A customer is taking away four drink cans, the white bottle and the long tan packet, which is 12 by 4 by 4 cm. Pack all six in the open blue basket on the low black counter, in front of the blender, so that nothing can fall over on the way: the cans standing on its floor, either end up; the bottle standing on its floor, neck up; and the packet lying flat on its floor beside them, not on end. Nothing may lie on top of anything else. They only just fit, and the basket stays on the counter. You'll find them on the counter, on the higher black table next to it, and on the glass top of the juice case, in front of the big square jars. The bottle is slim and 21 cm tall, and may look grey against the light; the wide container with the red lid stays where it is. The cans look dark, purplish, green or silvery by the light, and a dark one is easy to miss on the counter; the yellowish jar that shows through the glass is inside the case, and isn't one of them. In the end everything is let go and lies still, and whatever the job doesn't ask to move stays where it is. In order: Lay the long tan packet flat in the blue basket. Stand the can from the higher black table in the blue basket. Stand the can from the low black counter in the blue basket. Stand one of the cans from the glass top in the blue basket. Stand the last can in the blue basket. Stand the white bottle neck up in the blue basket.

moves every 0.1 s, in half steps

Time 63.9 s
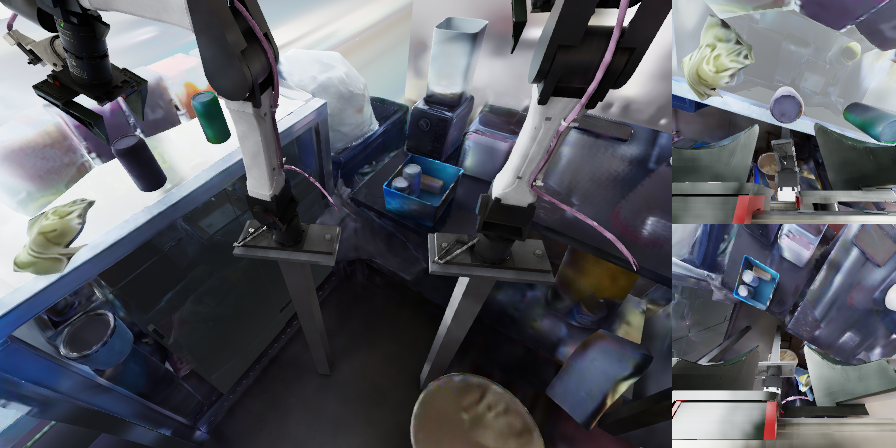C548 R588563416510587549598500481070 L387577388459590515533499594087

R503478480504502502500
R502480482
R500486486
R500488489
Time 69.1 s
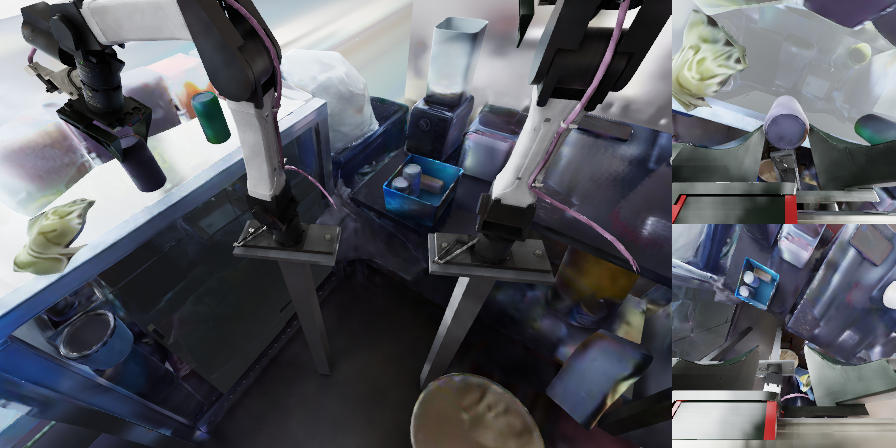C548 R589560413509586551598501480070 L384590389458590514533500594064

L493444507499502501490
L494428517500510506490
L499418525501516510490
L523426536501526510490
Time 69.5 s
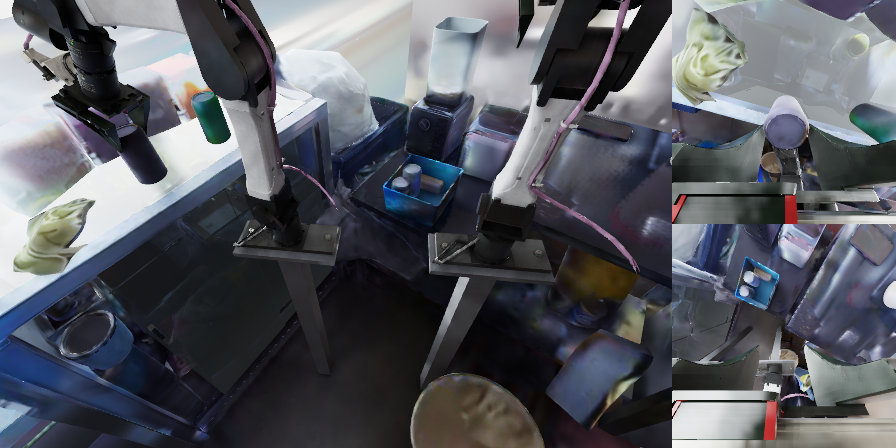C548 R589560413509586551598501480070 L387584390462591514537501593064

L541442544501532507490
L555452547503534506490
L562446546504534507490
L567444547507534510490
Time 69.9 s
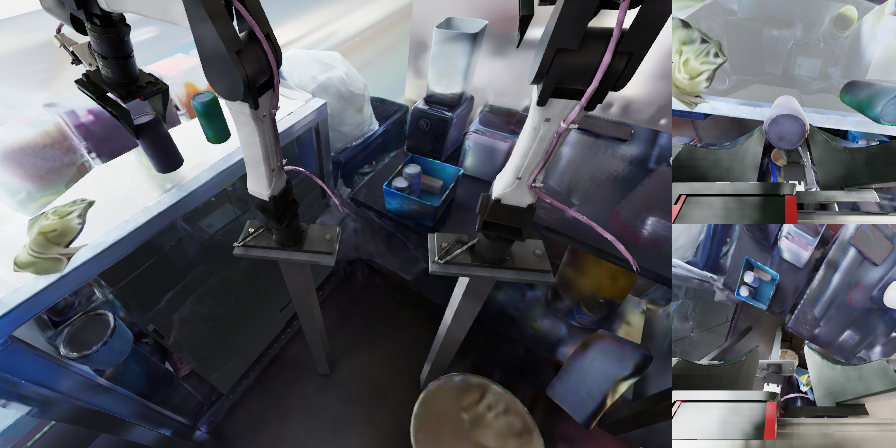C548 R589560413509586551598501480070 L397581396468593517553503585064

L569450547508532509490
L572460547508532506490
L575468545510530502490
L578478539507530499490
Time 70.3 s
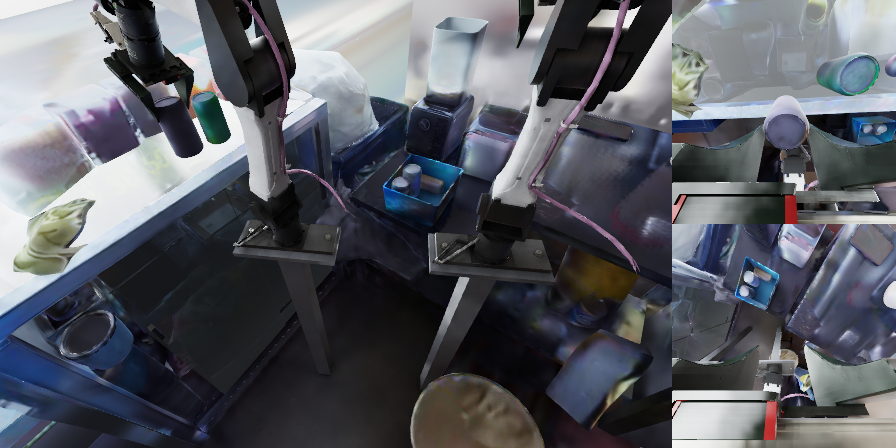C548 R589560413509586551598501480070 L408577404470592524567503574064

L580486538507528496490
L584494534506528495490
L584496534506528495490
L587498531506528492490
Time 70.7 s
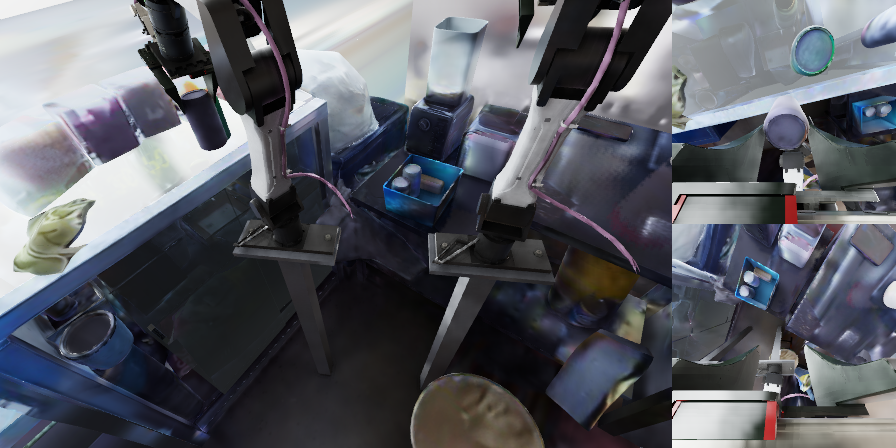C548 R589560413509586551598501480070 L421578409477593528580502560064

L587498531506526492490
L585500529506526492490
L587502528505526490490
L587506525505526490490
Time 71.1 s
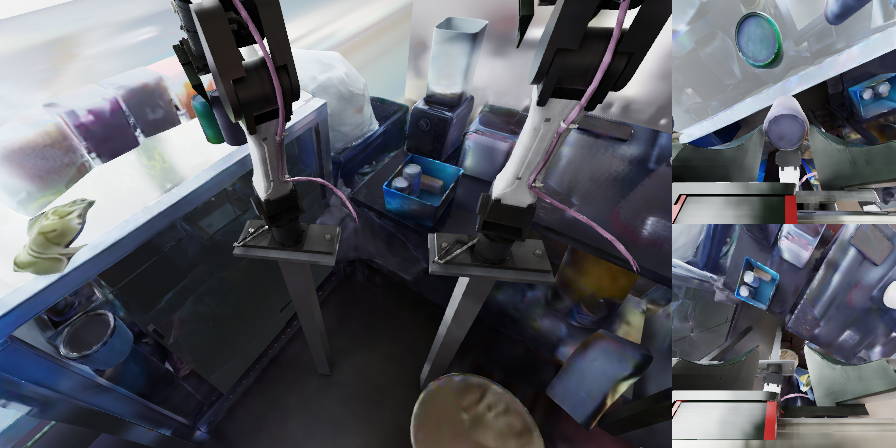C548 R589560413509586551598501480070 L435579414485594532589499545064

L587508525505526490490
L586510524505526490490
L586508526506526492490
L583508529506526492490
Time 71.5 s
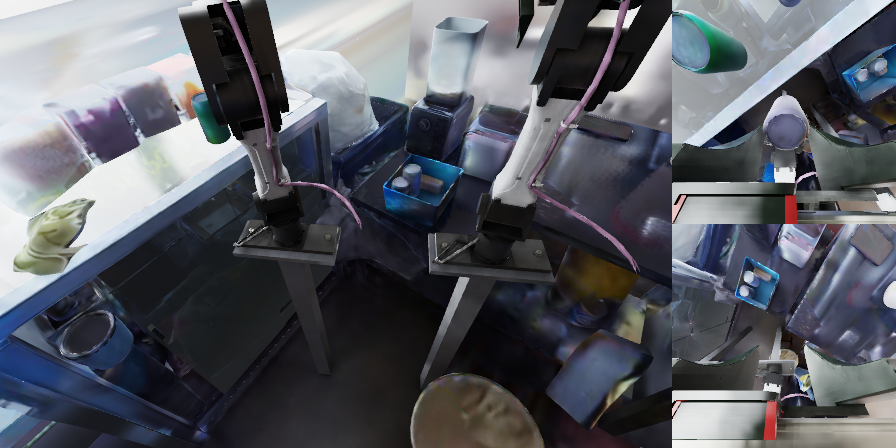C548 R589560413509586551598501480070 L449583418494594533596497527064

L583510526506526492490
L581512528506524492490
L583514526505524490490
L581516528505524490490
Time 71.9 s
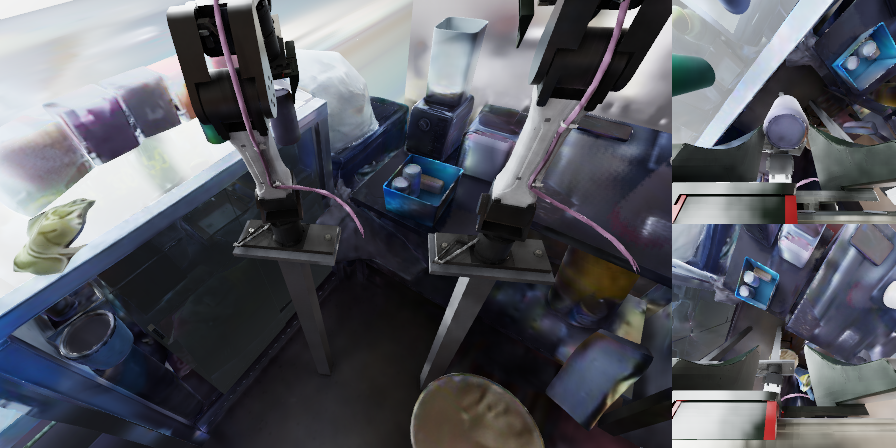C548 R589560413509586551598501480070 L462586422501594535599495510064

L581518528503524492490
L583524526500526492490
L583526526500524492490
L581526525500524492490
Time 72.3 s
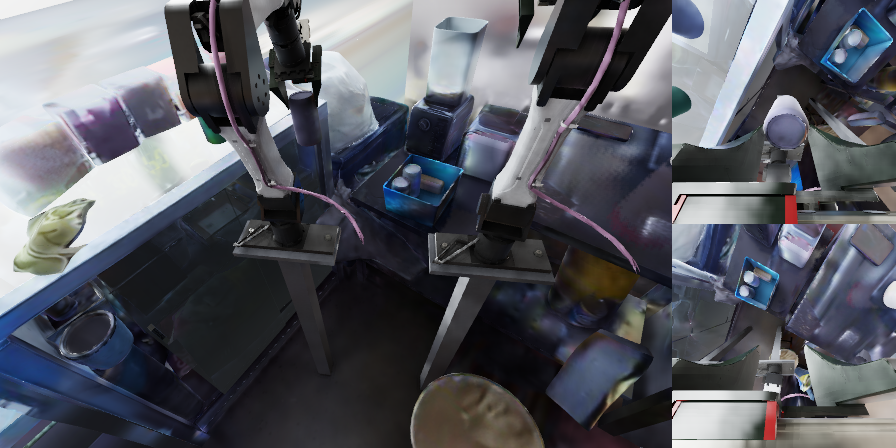C548 R589560413509586551598501480070 L474591427508593535600494493064

L583524524500524492490
L584526522500524492490
L584528522500524492490
L583528521500522492490
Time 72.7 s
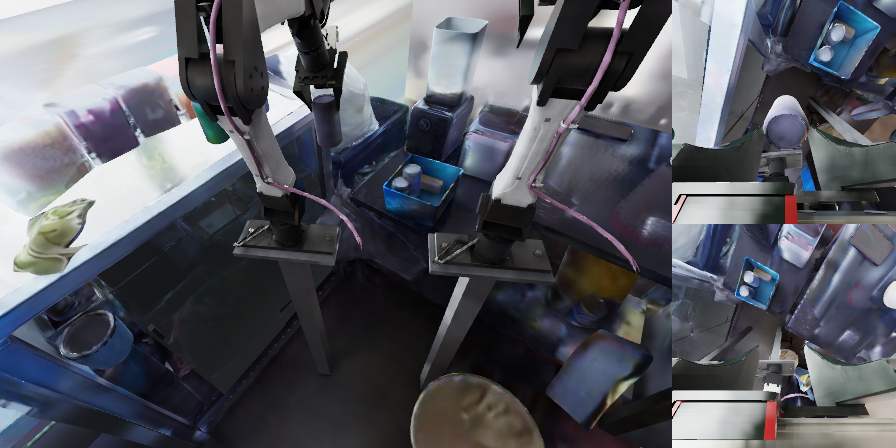C548 R589560413509586551598501480070 L487596431515592535597493477064

L584528519502522493490
L584528519502522493490
L584530517500522494490
L582530516500522494490
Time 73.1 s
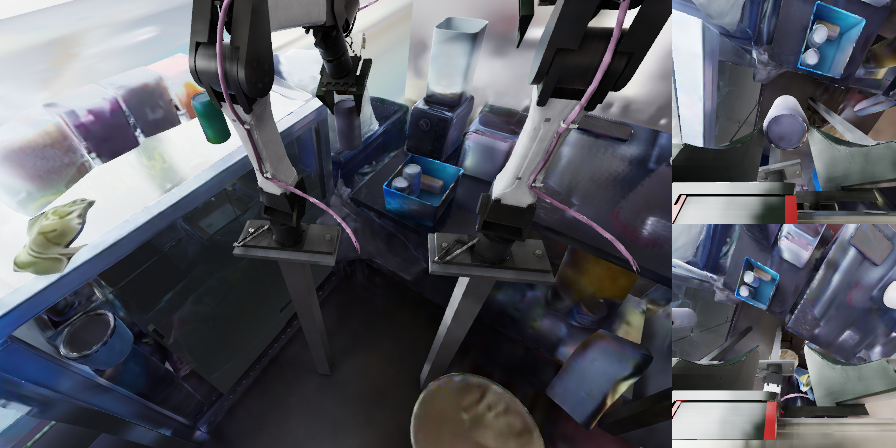C548 R589560413509586551598501480070 L500602434521592534593492464064

L582532514500522494490
L582532514502522493490
L582534514502524493490
L580536512502526496490
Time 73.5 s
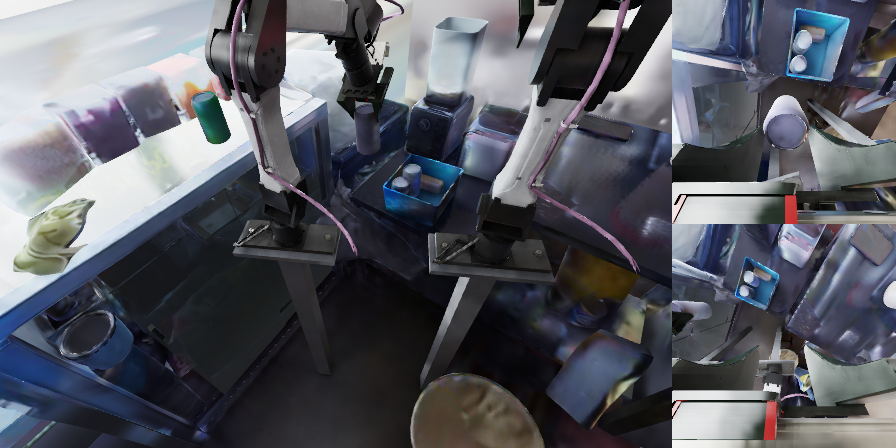C548 R589560413509586551598501480070 L512608437526591534588492453064

L582536511502526496490
L582536511503526494490
L583532515504528493490
L582532514506528495490
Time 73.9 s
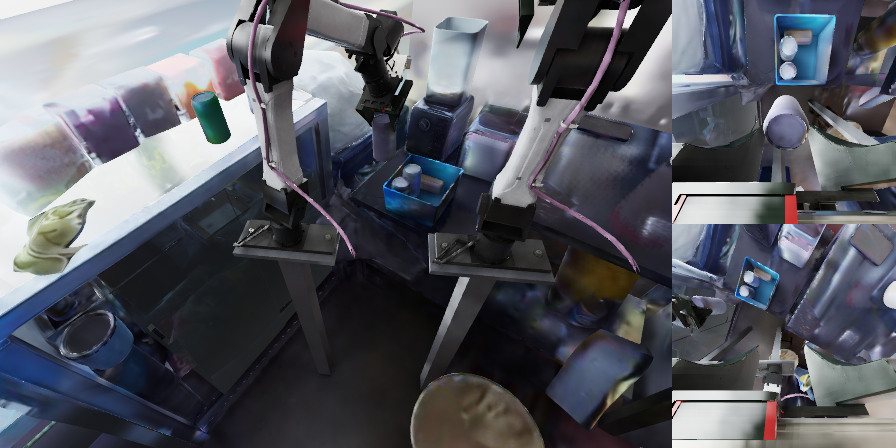C548 R589560413509586551598501480070 L524617439530590531581493442064

L583532515506528495490
L587528517507528493490
L589524521509528492490
L591518524510530490490
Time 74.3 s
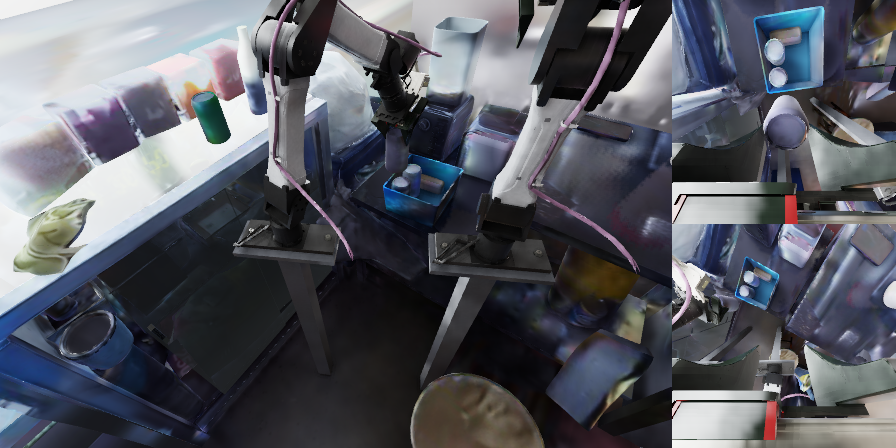C548 R589560413509586551598501480070 L534627439533590527573494432064

L594514530512530489490
L592510531512530489490
L586508526510528490490
L574502523510524490490
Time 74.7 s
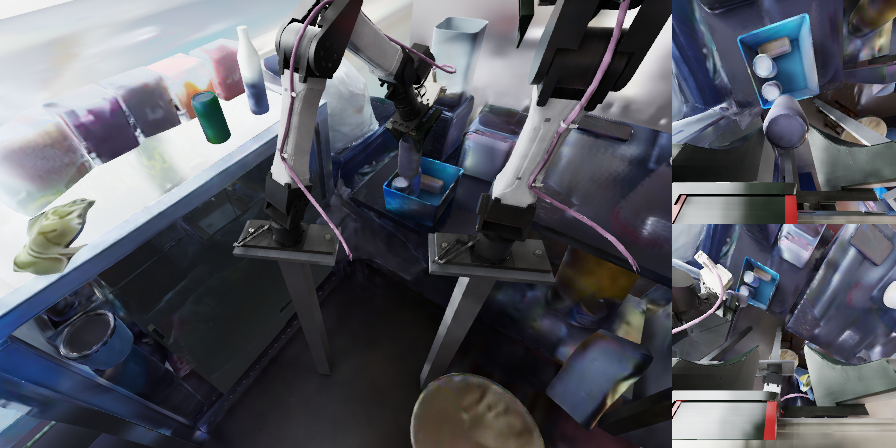C548 R589560413509586551598501480070 L543634441536590525563496423064

L567496522510522490490
L562492522509520489490
L557488523509518489490
L553486521506514489490
